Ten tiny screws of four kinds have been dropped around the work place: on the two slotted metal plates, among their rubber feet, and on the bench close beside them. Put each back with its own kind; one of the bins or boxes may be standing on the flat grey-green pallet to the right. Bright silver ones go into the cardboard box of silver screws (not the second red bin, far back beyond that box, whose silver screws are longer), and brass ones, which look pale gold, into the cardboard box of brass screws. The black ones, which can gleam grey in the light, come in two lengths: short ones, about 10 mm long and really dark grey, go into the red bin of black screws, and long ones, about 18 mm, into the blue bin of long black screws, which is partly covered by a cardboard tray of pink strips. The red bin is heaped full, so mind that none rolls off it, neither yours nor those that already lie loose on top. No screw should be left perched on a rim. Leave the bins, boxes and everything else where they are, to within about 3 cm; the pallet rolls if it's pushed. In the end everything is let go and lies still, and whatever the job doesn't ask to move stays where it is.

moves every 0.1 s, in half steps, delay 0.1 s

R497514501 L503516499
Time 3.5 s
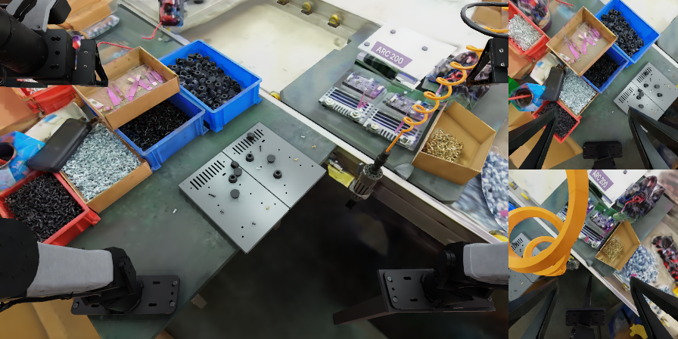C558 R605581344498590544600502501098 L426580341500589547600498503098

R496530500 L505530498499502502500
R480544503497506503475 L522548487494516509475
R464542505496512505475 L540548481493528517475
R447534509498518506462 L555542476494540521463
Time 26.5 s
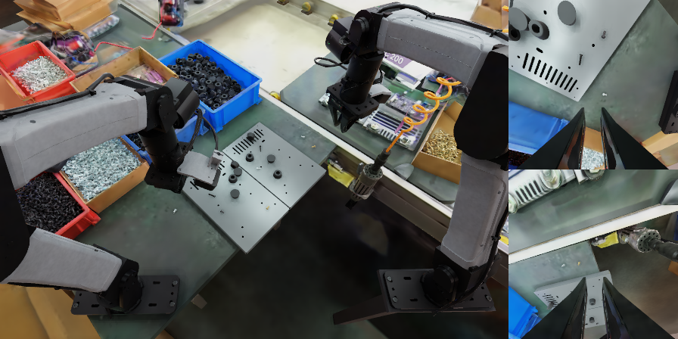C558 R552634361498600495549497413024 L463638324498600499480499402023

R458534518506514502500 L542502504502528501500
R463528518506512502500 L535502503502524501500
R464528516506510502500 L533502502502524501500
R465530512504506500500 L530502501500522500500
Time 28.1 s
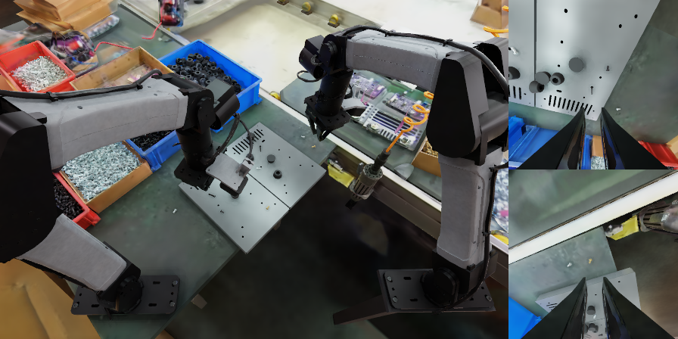C558 R543643363497600498543499410024 L475639326498600500461499408023

R500498504
R503498503
R503498503
hold
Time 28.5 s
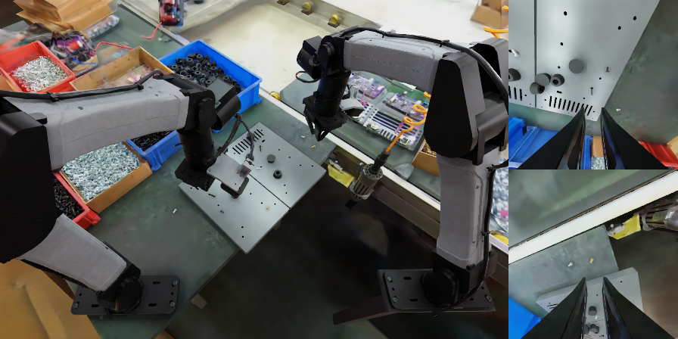C558 R542643364497600498542500409024 L475639325498600500461499408023

hold
hold
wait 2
R502526501 L503526499
R501546503 L504546500
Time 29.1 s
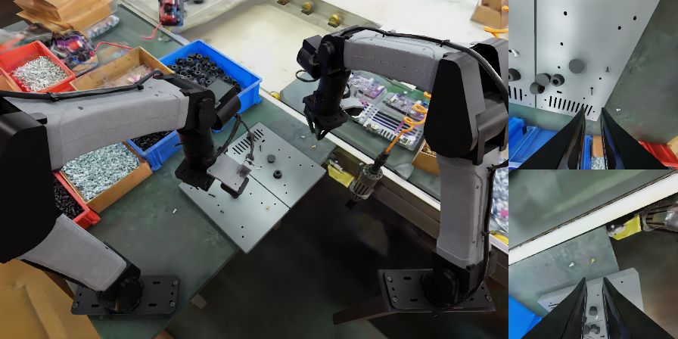C558 R542643364497600499542500409024 L476639326499600500461500408023

R502560501 L504560500
R503554497 L500548496
R503546499 L501540498
R502538501 L502534501
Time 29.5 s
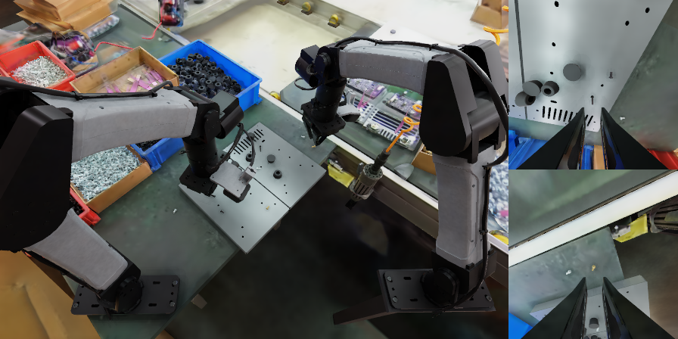C558 R542650365498600499542500409024 L476646326498600500460499408023

R503538499 L499536497
R504538495 L496536494
R503532493 L496528494
R505530493 L496526494
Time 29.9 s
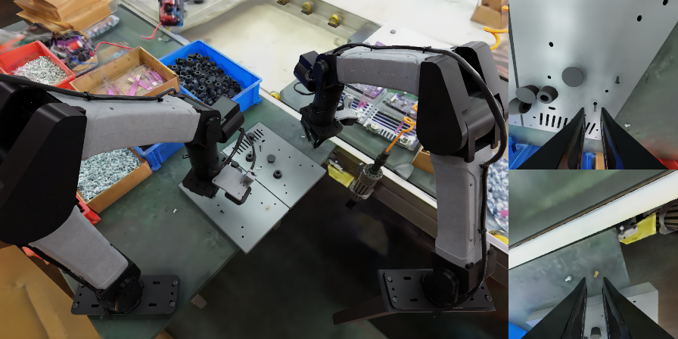C558 R542654365497600500542501409024 L477650326499600500460500408023

R505528493 L496526494
R505528493 L495524491
R506524491 L494520489
R506518491 L493514491
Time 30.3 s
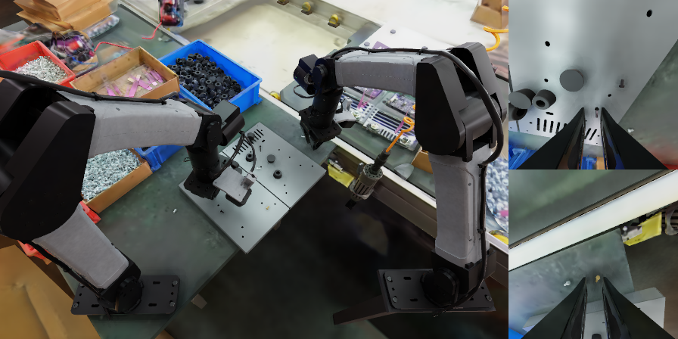C558 R541656366497600500542501409024 L477652327499600501460500408023

R506514490 L494512489
R506514490 L494510489
R508514490 L494510489
R506510491 L494510489
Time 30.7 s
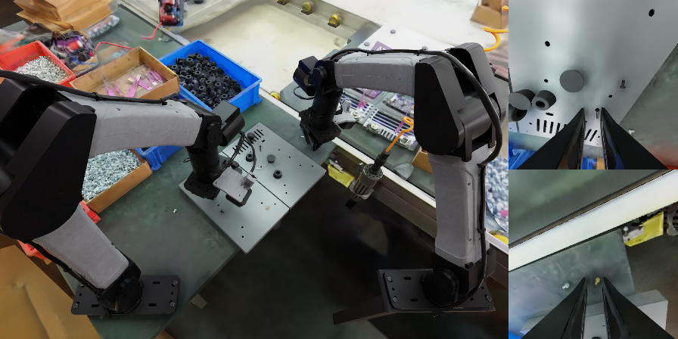C558 R542656365497600500542501409024 L477652327499600501460501408023

R505504493496500499476 L494506489497498501476
R506500491496498499476 L493502491497500503476
R505500493496498499492 L494502493499500502493
R503500493 L494502493
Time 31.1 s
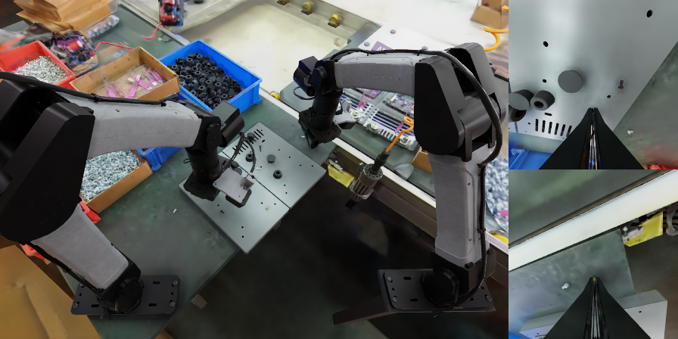C558 R542656365497600500542501409005 L477652326499600501460501408004

R503500493 L494502493
R503500493 L494502493
R503500493 L494502493
R502500494 L494502493
R501500496 L494502493
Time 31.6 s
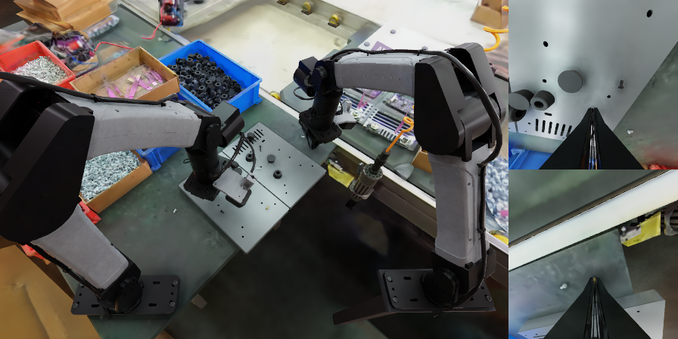C558 R542656365498600499542500409005 L477652326499600501460501408004

L494502493
L494502493
L494502493
L496502494
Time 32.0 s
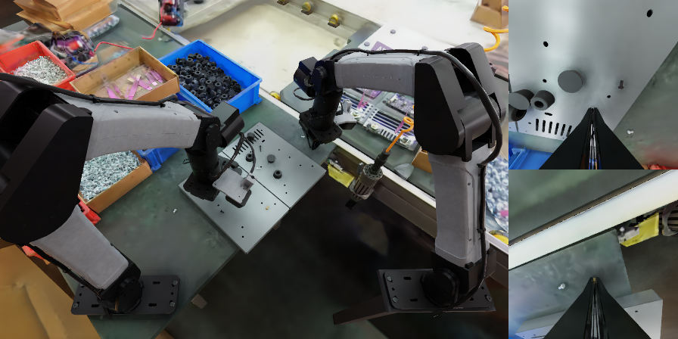C558 R542656364498600498543499410005 L477652326500600502460501408004

L496502494
L496502494
R500482500 L496484494
R500464500 L494466493
R502442501 L493450495497496503497
R500422504 L498436506500492500497
R515410500 L500428526506486496497
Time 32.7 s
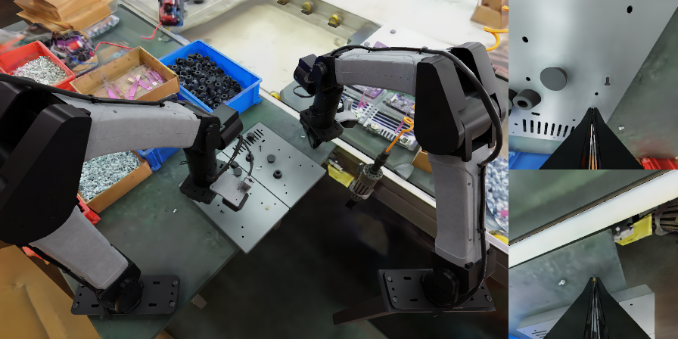C558 R542653364499600496543497410005 L474650323495600496461495408004

R531400497 L496428537509480493497
R547392495505502504496 L486436542509472495497
R552384499507502505496 L477442547507466494497
R556386499509500506496 L472446554509464495497
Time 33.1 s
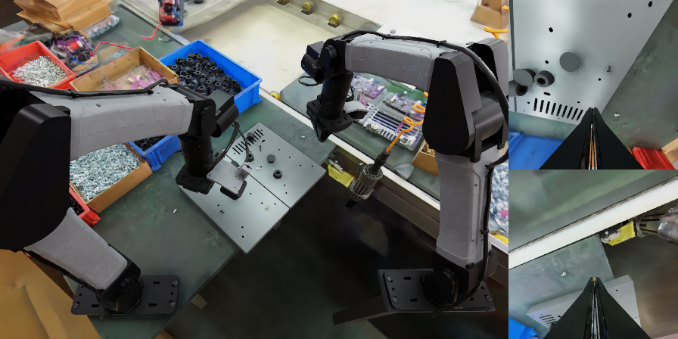C558 R548643363500600494542495410005 L472643326496600496472495404004

R558394495509498506496 L469448557509464495497
R566410490507498505496 L469452557509464495497
R573422488507498505496 L469454557506466496497
R579432490507498505496 L469458557506466496497
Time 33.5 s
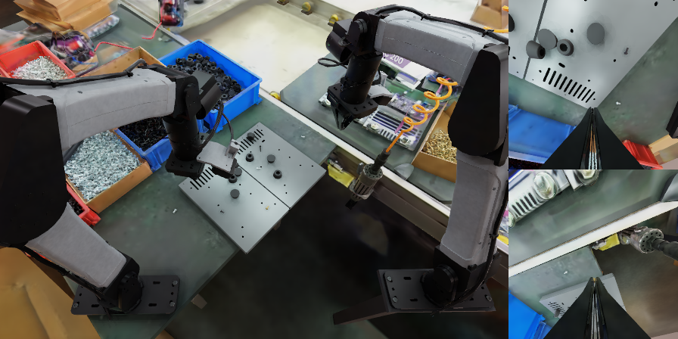C558 R559632363499600495542496409005 L466638333497600497490497401004

R581442487506498502496 L466462558505466498497
R581448485506496502496 L465462555505464498497
R581452485506494502496 L465462557505464498497
R581450485506494502496 L465462557506464496497
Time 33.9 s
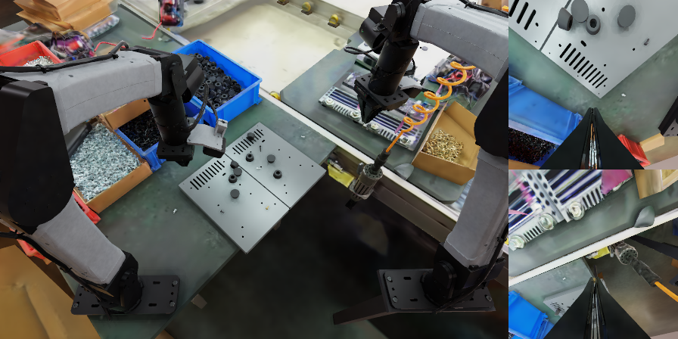C558 R572626362498600495541496409005 L459635339497600496508497400004

R582448487506496502496 L463462556505464498497
R581452487506494502496 L463462556505466498497
R581456487507494503496 L463462556505466498497
R582460489510494502496 L463466556507464498497
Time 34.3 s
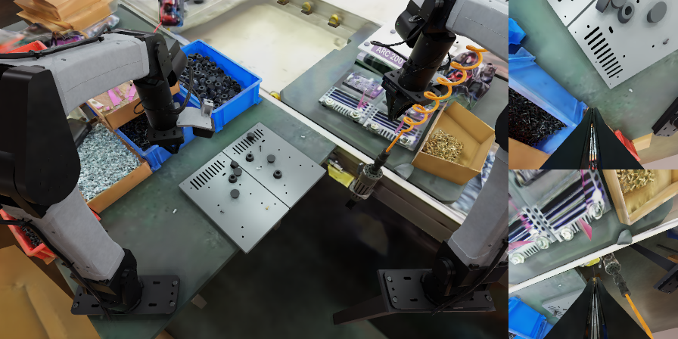C558 R586623361498600494541495409005 L453632346497600496526497403004

R583464492510494502496 L461468555507464498497
R581474491508494501496 L459476555507464498497
R581484491508494501496 L458482557507462498497
R574502493508494501496 L458492557507462498497
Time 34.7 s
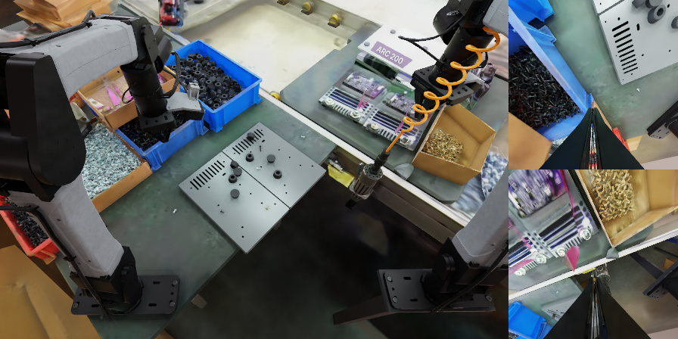C558 R601622360497600495540496409005 L447630352498600496543497410004

R569520495508494501496 L463500556507462498497
R562532501511494500496 L467512551507462498497
R562536507513494499496 L471520551509462499497
R562540512515494500496 L476528551512464498497
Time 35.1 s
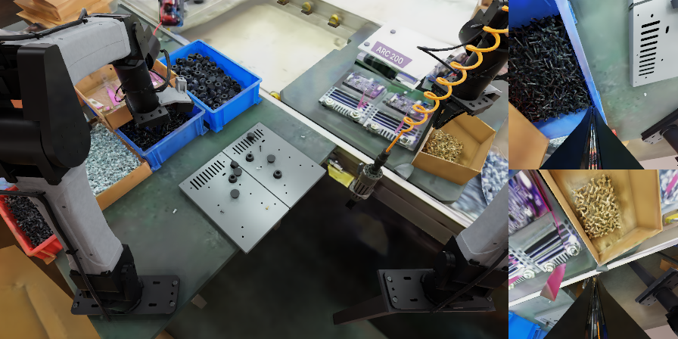C558 R612628357496600492541494409005 L441635356498600492559495419004

R564542517516494498496 L479534552513466499497
R545528518514494497496 L484522545513476499497
R539530520512496498496 L489520539512482498497
R538532517510496497496 L490516535512486498497
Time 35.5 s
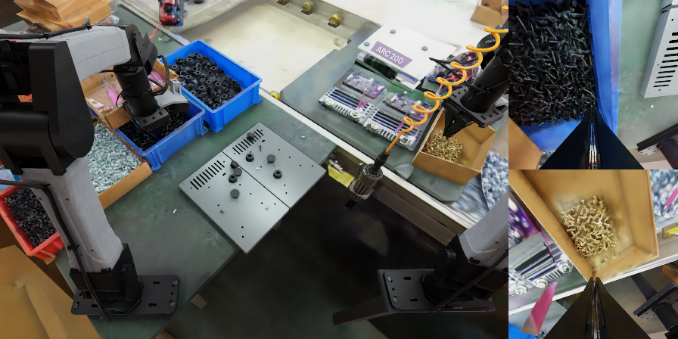C558 R620634357496600495541498409005 L439640359498600493568496427004

R540536514507498498496 L489516532512486498497
R531528508507498498496 L491512529509490499497
R524524510507498498496 L493506529509492499497
R517522511507498498496 L493500528510496497497
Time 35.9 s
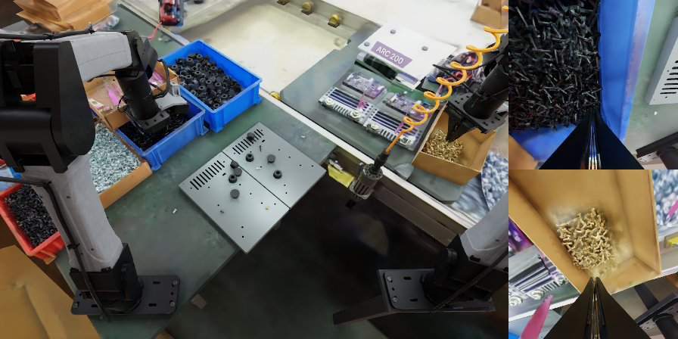C558 R624639357496600496542498409005 L438643360498600494571497430004

R515522512507498498496 L494498526512496498497
R516524508507500498496 L494498526509496499497
R514520508507500498496 L495498524509496499497
R513518510507500498496 L494494526510498497497
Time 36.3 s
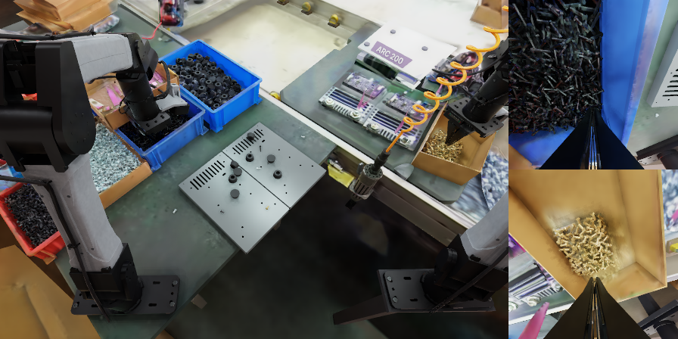C558 R626642357496600496543498410005 L438643360499600494572497431004

R513518510507500498496 L494496526510498497497
R512518509 L494496526509498499497
R510514508 L495496524509498499497
R507506509 L495496524509498499497
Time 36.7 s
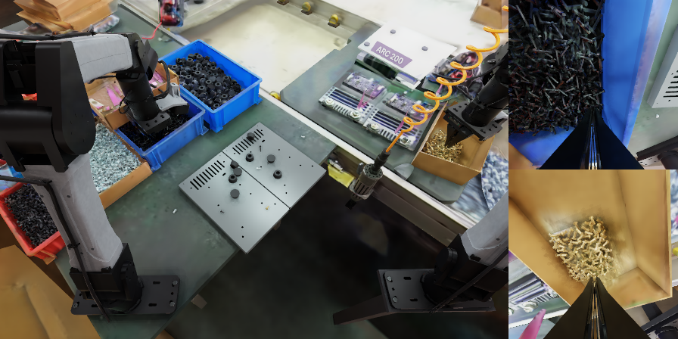C558 R627645358496600497543499410005 L438644360499600494572497431004

R506502507504502500514 L495496524509498499514
R506502507504502500512 L496496522507498498513
R506502507504502500509 L498496516505498498510
R506500507 L499494514
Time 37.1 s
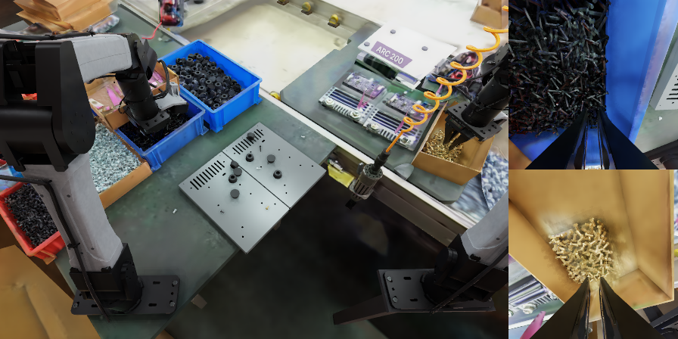C558 R627645358496600497543499410016 L437644362499600496573498431016

R504500506 L502490512
R500500504 L503492510
L503496503
hold
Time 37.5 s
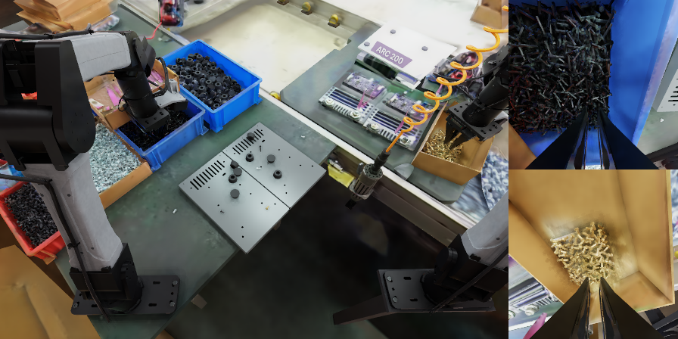C558 R628645359497600498543500410016 L437643363499600498573499431016

hold
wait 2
L504484500
L509468499
L523446501503512499508
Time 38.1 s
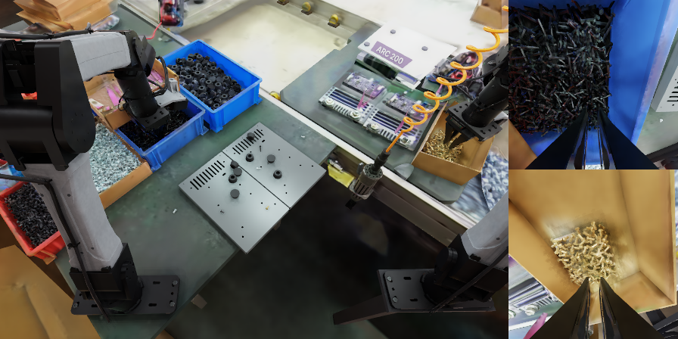C558 R628645359496600499543500410016 L438642364500600499573499432016

L538434496503520499508
L557432492501530496500
L570430491504536495500
L581444491504536495500
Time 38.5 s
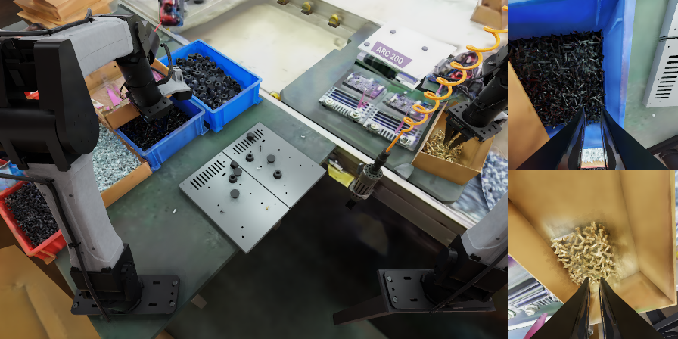C558 R628645359496600499543500410016 L444634366501600501566500425023

L585460491506536496500
L589472492506534496500
L590478495509534495500
L590482501510534496500
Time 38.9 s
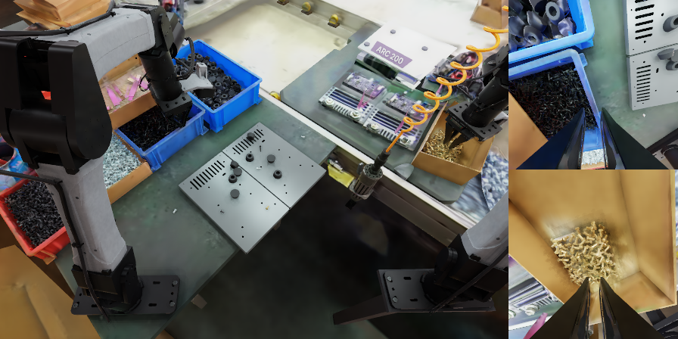C558 R628645359496600499543500410016 L458631366503600502552500415023

L588490505510534496500
L590494512512534496500
L589502514510532496500
L589512514510532497500
